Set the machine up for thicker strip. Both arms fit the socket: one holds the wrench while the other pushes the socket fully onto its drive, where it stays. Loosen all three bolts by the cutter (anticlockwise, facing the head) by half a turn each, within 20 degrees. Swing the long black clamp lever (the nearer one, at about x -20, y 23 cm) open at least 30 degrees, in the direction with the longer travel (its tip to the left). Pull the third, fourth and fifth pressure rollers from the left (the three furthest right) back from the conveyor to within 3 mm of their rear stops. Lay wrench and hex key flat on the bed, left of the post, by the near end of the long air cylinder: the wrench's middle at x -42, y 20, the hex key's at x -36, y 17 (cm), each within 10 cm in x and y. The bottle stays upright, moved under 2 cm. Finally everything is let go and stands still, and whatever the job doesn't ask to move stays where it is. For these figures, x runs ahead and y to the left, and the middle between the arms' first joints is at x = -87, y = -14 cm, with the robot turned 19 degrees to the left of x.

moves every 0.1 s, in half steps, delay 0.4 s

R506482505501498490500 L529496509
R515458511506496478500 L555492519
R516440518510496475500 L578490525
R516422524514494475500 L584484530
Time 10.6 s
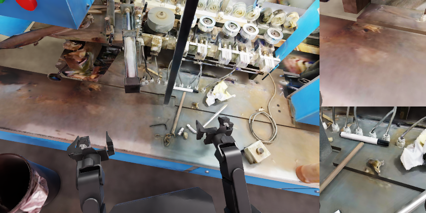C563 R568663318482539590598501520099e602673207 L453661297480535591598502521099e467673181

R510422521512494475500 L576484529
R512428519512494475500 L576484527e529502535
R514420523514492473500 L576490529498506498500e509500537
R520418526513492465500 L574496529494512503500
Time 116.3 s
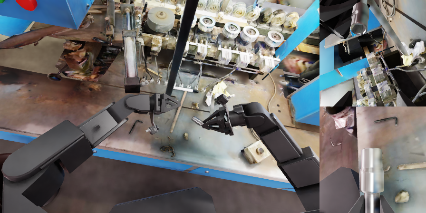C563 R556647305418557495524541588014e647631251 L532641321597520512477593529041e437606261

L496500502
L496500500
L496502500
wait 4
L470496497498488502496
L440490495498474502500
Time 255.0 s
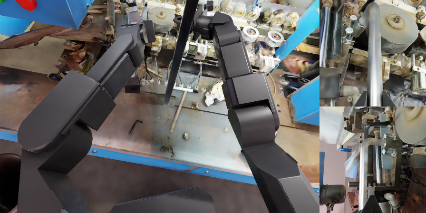C563 R524603392419529551534594501000e586604295 L497609381516554583596472500013e456580273

L492500499
L494500499
L496502500
L494502499
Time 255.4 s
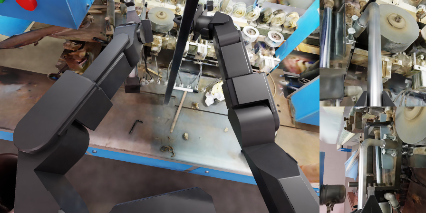C563 R524603392419529551534594501000e586604295 L496609381517554582596472498013e454580272

L492502499
L490502499
L490502501
L488504501
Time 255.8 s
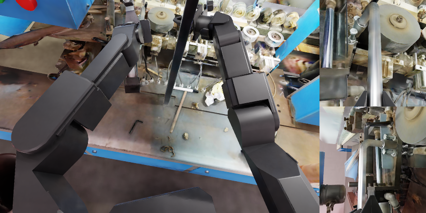C563 R524603392419529551534594501000e586604295 L495609381517554582596472498013e454580272

L488504501
L488504501
L490504501
L490502501
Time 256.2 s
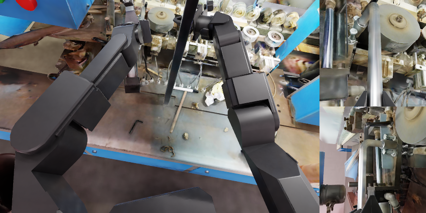C563 R524603392419529551534594501000e586604295 L495609380518554582596472497013e453580272

L490504501
L492502501
L492502501
L494502501
L494502501
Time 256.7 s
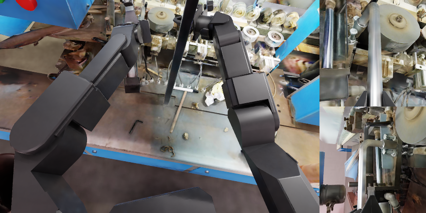C563 R524603392419529551534594501000e586604295 L495609380518554582596472497013e453580272

L494502503
L496502504
L496502502
L498502502
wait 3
L500502502
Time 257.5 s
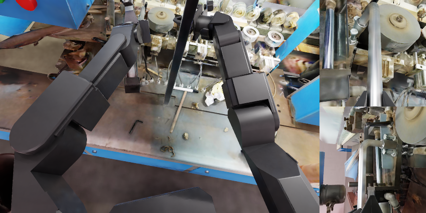C563 R524603392419529551534594501000e586604295 L494609381518554582596472497013e453580272

L500504502
hold
L500502502
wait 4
L508500499500498498490
L512502499502494496490
L516504499503492494490
L518504498503492492490
L520504498503490490490
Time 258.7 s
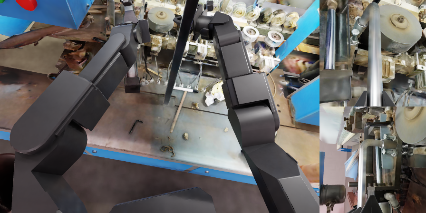C563 R524603392419529551534594501000e586604295 L494609381518554582596472498013e454580272

L518504498501494492490
L518504498501496492490
L522504500503492490490
L526504500503490488490
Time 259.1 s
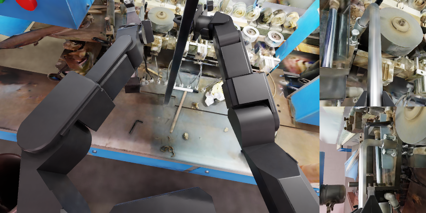C563 R524603392419529551534594501000e586604295 L496610381513552584595470504013e455581273

L524504500503494490490
L524504500503494488490
L526504500503492488490
L528506501503492488490
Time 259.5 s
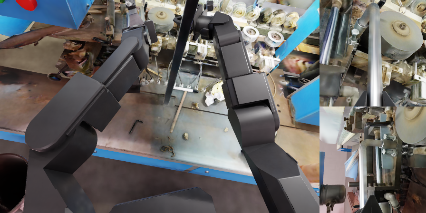C563 R524603392419529551534594501000e586604295 L497610381509551586594467510013e458582273

L528504503503494490490
L526504502503496492490
L520502500503500494490
L518502500501502494490
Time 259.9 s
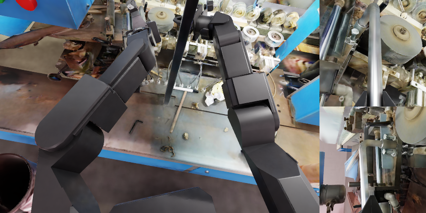C563 R524603392419529551534594501000e586604295 L499611382505548587591462516013e460584274

L518502500501504494490
L516502499
L516502499
L518502500
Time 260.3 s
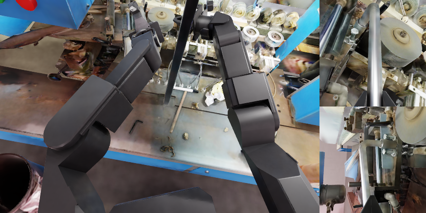C563 R524603392419529551534594501000e586604295 L501611382501547588589460520013e463586275

L516502499
L516502499
L508502499501500494490
L500500496501498494490
L502500496
L510498501499492492490
L516496503499486488490
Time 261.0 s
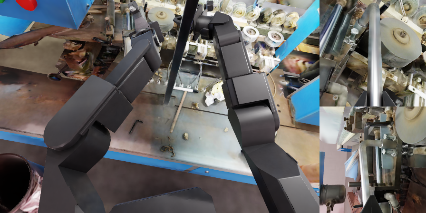C563 R524603392419529551534594501000e586604295 L500611382502547588589459520013e463586275

L514496503499488492490
L510496505497490492490
L511494507497488492490
L511492507497486490490
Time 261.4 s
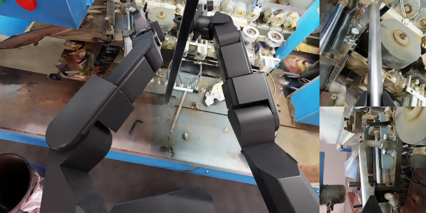C563 R524603392419529551534594501000e586604295 L501610382499547588587456524013e464586275

L510494505499488490490
L508494505499490492490
L506496503498494496490
L504496502
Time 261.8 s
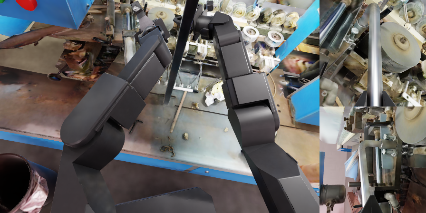C563 R524603392419529551534594501000e586604295 L503610383494548588583453532013e471585276

hold
hold
hold
hold
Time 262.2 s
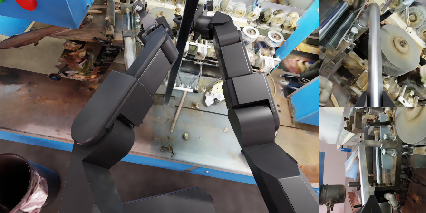C563 R524603392419529551534594501000e586604295 L505609384490549587580451536013e476584277

hold
hold
hold
L500496498500504500490
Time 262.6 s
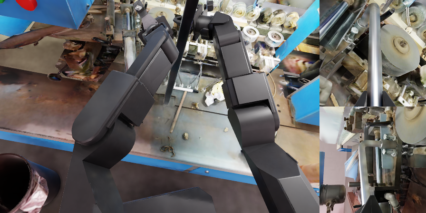C563 R524603392419529551534594501000e586604295 L505609384490549587579451537013e476584277

L498494498500508502490
L496490498500510504490
L498490498501508506490
L502488498501506506490
L502484498499506506490
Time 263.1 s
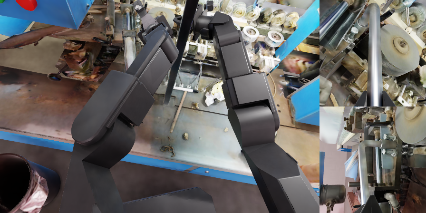C563 R524603392419529551534594501000e586604295 L504609384491549586579451537013e476584277

L502478498499506506490
L502474500501504506490
L500500500500500500490
L500500500
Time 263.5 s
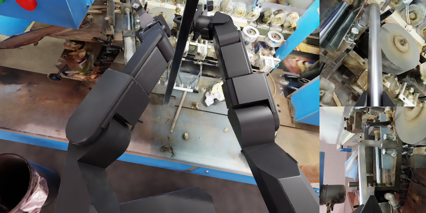C563 R524603392419529551534594501000e586604295 L503608384493551586581452535013e473583277

L502504498
L506502499
L506502499
L506498501
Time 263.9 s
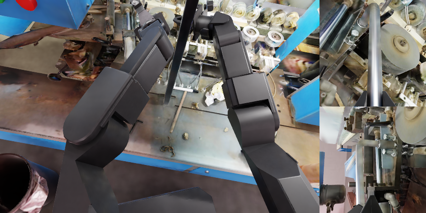C563 R524603392419529551534594501000e586604295 L502607384493552585581453535013e473581277

L506494501
L508486501
L510480501
L510480501
L510482501
L510482501
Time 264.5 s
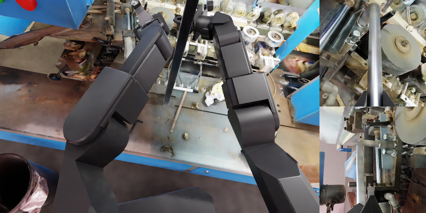C563 R524603392419529551534594501000e586604295 L502607384493552585581453535013e473581277

L512484501
L512484501
L512484499
L512484499
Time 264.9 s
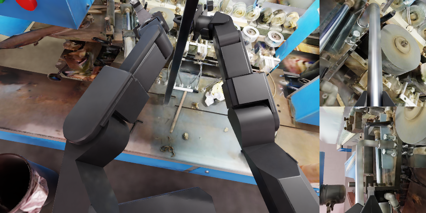C563 R524603392419529551534594501000e586604295 L502607384494553585581453535013e473580277

L512486499
L510490499
L510496501
L508496501
